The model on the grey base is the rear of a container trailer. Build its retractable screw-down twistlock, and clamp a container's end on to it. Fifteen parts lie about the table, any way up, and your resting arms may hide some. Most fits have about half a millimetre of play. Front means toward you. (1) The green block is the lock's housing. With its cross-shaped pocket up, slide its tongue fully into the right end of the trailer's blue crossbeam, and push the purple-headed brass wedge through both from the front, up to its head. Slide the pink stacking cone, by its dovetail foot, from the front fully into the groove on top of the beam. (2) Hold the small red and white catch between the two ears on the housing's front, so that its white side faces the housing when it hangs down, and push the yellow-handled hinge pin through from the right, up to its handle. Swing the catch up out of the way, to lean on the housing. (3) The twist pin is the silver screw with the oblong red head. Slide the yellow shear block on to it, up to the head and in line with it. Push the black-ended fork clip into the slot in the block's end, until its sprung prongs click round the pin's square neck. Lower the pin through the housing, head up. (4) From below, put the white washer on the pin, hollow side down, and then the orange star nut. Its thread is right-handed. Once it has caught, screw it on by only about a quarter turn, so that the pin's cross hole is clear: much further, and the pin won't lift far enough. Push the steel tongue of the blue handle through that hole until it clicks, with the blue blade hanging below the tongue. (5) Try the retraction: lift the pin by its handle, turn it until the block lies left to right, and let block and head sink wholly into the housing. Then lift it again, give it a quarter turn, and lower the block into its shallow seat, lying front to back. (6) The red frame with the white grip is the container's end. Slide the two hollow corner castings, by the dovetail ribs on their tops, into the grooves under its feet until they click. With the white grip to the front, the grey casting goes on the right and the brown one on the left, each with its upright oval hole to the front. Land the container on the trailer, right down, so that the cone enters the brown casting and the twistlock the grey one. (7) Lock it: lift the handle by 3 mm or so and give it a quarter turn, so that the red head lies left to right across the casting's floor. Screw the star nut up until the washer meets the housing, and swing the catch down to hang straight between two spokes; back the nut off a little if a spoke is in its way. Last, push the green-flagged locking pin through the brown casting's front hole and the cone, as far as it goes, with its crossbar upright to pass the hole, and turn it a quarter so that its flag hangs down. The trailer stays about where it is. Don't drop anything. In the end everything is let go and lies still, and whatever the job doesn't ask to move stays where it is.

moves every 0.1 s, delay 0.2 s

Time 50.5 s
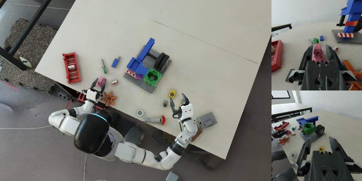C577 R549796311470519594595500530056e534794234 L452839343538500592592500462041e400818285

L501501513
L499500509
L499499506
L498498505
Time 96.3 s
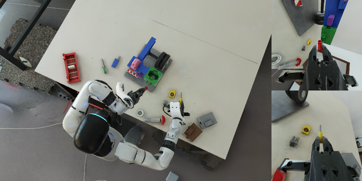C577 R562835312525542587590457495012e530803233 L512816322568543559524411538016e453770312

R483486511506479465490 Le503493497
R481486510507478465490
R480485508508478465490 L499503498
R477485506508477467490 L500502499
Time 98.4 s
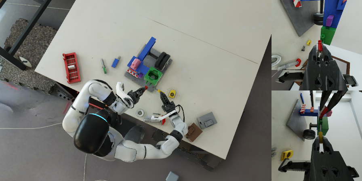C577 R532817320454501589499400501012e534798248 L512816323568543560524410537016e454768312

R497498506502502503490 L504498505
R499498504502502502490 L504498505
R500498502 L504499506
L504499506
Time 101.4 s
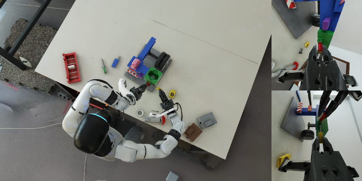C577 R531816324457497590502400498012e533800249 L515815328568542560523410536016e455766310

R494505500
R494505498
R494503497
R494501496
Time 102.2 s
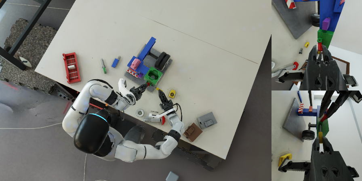C577 R530817323456498590501400498012e533800248 L515815328568542560524410536016e455766310

R500499504
R498503503
R497505501
R496505499
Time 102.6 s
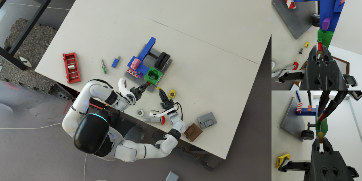C577 R531816324456497590502400498012e533799249 L515815328568542560524410536016e455766310

R496504499
R495502499
R496502499
R496502499
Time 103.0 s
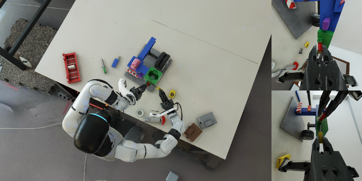C577 R531816324456497590502400497012e533800249 L515815328568542560524410536016e455766310

R496501499
R496501499
R500500500500500500490
hold
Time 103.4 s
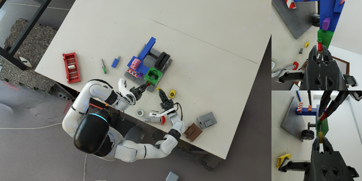C577 R531816324457497590501400497012e533800249 L515815328568542560524410536016e455766310

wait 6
R500500499
R499501499499499501490
R499500500
R500501501
R499502501
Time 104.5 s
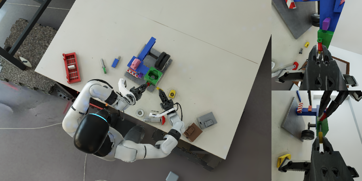C577 R531816323456497590502400498012e533800249 L515815328568542560523410536016e455766310

R499504501
R498504498
R496504497
R496501496
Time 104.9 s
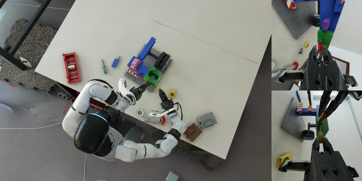C577 R531816324456497590502400498012e533800249 L515815328568542560523410536016e455766310

R496497496
R497494499
R499493501
R502495504
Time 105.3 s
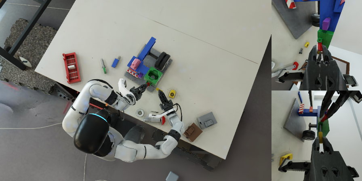C577 R530817323456498590501400499012e533800248 L515815328568542560523410536016e455766310

R503497506
R503499506
R504501505
R505501502
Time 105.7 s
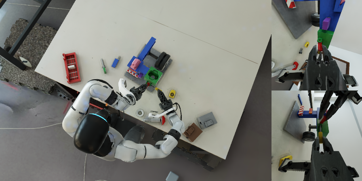C577 R528817323454498589503400500012e533800249 L515815327568542560523410536016e455766310

R504501501501503499490
R503499501501503498490
R503498500
R504498500
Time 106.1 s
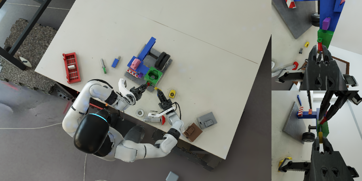C577 R528817324454497588504400498012e533800249 L515815327568542560523410536016e455766310

R504499501
R504499501
R503499501
R500500500500500500490
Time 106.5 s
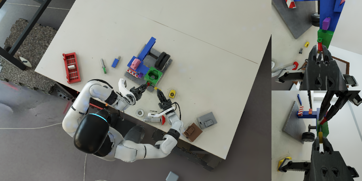C577 R528817324454497589502400498012e533800249 L515815327568542560523410536016e455766310

hold
hold
hold
hold
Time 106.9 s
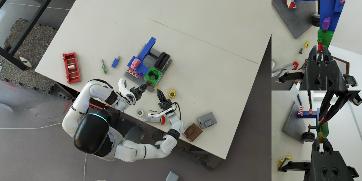C577 R528817324454497589503400498012e533800249 L515815327568542560523410536016e455766310

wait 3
R498500502
R496499504500499500490
R494499506
R494499505
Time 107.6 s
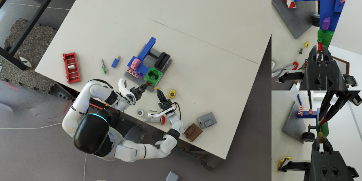C577 R528817324454498589502400498012e533800249 L515815328568542560524410536016e455766310

R495499504
R494499505
R495499505
R495499504
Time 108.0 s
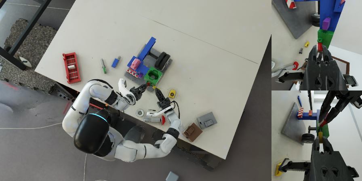C577 R525817325453498588502400499012e533801249 L515815327568542560524410536016e455766310

R496499504
R496499504
R500500500500500500490
hold
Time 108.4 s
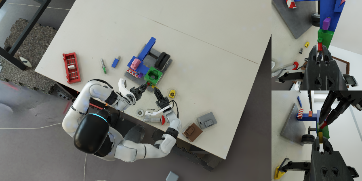C577 R524817326453498588502400499012e532801249 L515815327568542560524410536016e455766310

hold
hold
hold
L500500501500500500514
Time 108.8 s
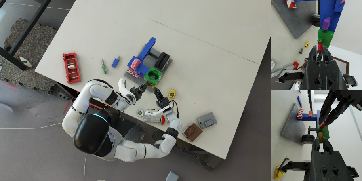C577 R524816326453498588502400499012e532801249 L515815327568542560524410536016e455766310

L500500501500500500505
hold
hold
hold
hold
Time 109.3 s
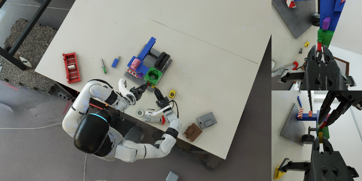C577 R524817326453498588502400499012e532801249 L515815327568542560523410536022e455766310

hold
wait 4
R497500501
R494500502500499501490
R494499502
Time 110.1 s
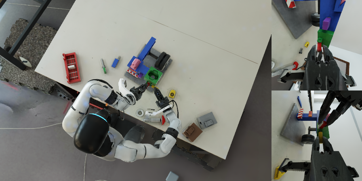C577 R524817326453498588502400499012e532801249 L515815328568542560523410536021e455766310

R492499502500498502490
R490499503501497502490
R500500500500500500490
R500500500
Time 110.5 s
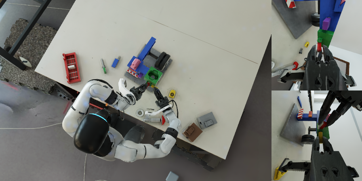C577 R524817326453498588502400499012e532801249 L515815328568542560523410536021e455766310

hold
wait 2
R499500500500500500514
R500500500500500500506
hold
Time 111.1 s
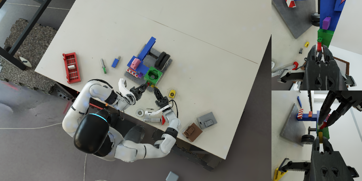C577 R524816327453498588501400499014e532801249 L515815328568542560523410536021e455766310

hold
hold
hold
hold
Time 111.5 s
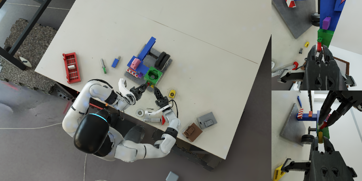C577 R524817327453498588501400499018e532801249 L515815328568542560523410536021e455766310

hold
R500499500500500500481
R500500500500500500481
R500500500500500500488
R500499500500500500488
R500500500500500500488
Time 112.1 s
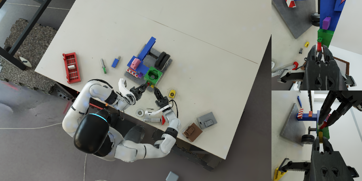C577 R524817327453498588501400499012e532802249 L515815328568542560523410536021e455766310

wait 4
R497499500500499501490
R494499501
R494499501
R493498501501498501490
R492498501501497502490
R492498501501497502490
R491498502501497501490
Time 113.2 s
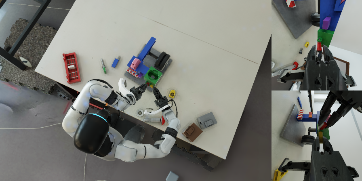C577 R523817327453498588502400499012e532802249 L515815328568542560523410536021e455766310

R491498502501497501490
R490498502501497501490
R492499502501498501490
R495499502501499500490
R500500500500500500490
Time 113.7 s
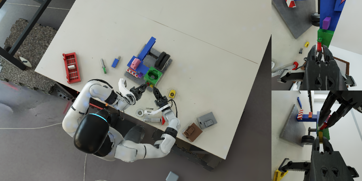C577 R523816327453498588502400499012e532802249 L515815328568542560523410536021e455766310

hold
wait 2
R499500500500500500514
R500500500500500500511
R500500500500500500508
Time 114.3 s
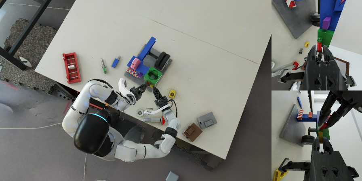C577 R523816327453498588502400499014e532802249 L515815328568542560523410536021e455766310

hold
R505501493
R509501485
R511501479
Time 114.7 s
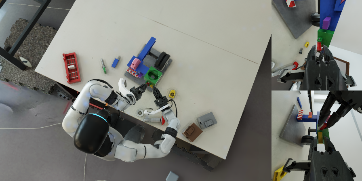C577 R523816327453498588502400499022e532801248 L515815328568542560523410536021e455766310

R510501478
R506500486
R502500494
R501501498
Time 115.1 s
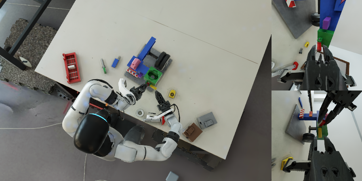C577 R526816321453498588502400499022e533800245 L515815328568542560523410536021e455766310

R501502499
R501502499
R501502499
R501501499
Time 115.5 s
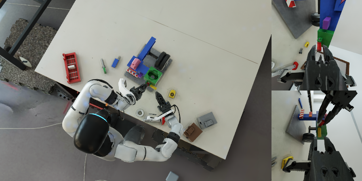C577 R526816320453498588502400498022e533800244 L515815328568542560523410536021e455766310

hold
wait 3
L499496498500500500508
L498493496500500500508
L497490494
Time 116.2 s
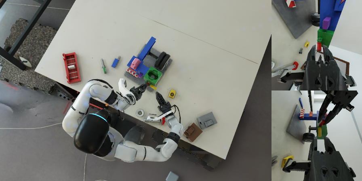C577 R527817320453498588502400499022e533800244 L515815328568542560523410536024e455766310

L497490493
L499490496
L500491498
L501492500
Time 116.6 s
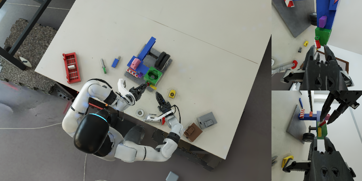C577 R527816320453498588502400499022e533800244 L514812326569541560523410536029e454764310

L502492501
L503492502
L504492504
L504492505e500490495
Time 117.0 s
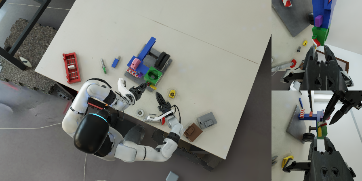C577 R527816319453498588502400499022e533800244 L514810327568542560523410537029e453762310

L505492506e500490495
L503496506
L502500504
L503498504
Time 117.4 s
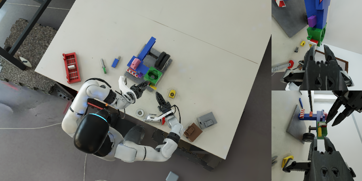C577 R527816319453498588502400499022e533800244 L515807329568542560523410536029e453759308

L504497504
L503498503
L502498502
L499498499
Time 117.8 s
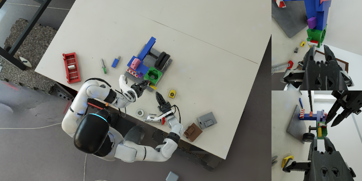C577 R527817319453498588502400499022e533800244 L516807330568543560523410538029e453759308

L498498497
L496498494
L496500493e501493495
L496499493e501493495
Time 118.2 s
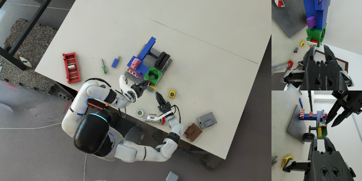C577 R527817319453498588502400499022e533800244 L516807329569542560523410536029e453759308

L495501494
L495503495
L497501498
hold
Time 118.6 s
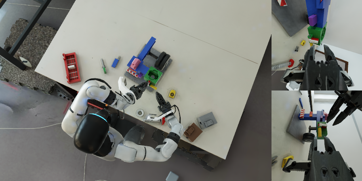C577 R527817319453498588502400499022e533800244 L515807327569542560523410536029e454757307

hold
hold
R506504503500506505522 L496499502493495497500
R511507505499513510522 L492499504486491495500
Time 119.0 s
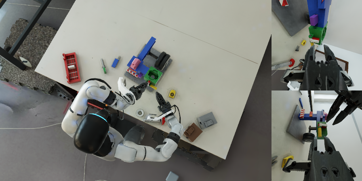C577 R527817319453498588502400499022e533800244 L514807327569542560523410536029e453757307

R518510508498521519511 L487500506476485491500
R522510510498525524500 L484502505470481490500
R524511511497527528500 L483503504466479488500
R525512510496526529500 L484502503465478487500
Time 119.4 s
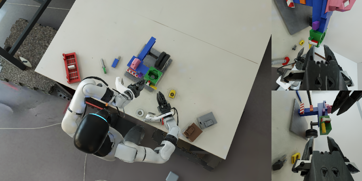C577 R530821321469496595516401501043e531804241 L511805330563547561510416554029e449757310

R524513508495524531500 L484501503466478486500
R522514506494522532500 L485500503466478486500
R520515503494521533500 L486500502466479486500
R518516502493519534500 L487499502466479485500
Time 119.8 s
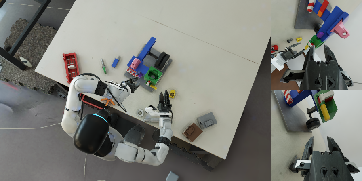C577 R539827324501497600549413497043e526810238 L503806333555562556480445581029e440757314

R516516501493518534500 L487499502466479484500
R515517500493517535500 L488498502466478484500
R512518498492515536500 L488497502467478484500
R511518497492514536500 L489496501467479483500
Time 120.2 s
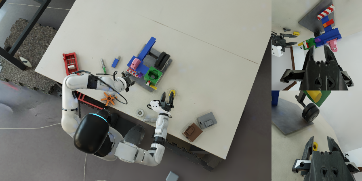C577 R546833324526514596580442487043e523814238 L496806336552574543446489583029e430760317

R508517496492514536500 L489496502467479482500
R506516496492513536500 L489495501467479482500
R503513495492511533500 L490494502467479481500
R502511494493509529500 L490493502467479481500e478516500
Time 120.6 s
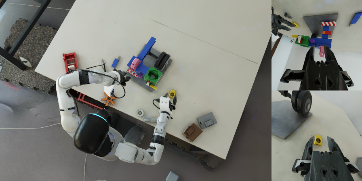C577 R550839322532534588593473476043e522815239 L490806338555577532428525564029e422763318

R499506497496505518500 L490493503468479480500e478516499
R498502499498502508500 L490489503469479480500
R498499501 L490487504469479479500
R498498503 L489489504468479479500
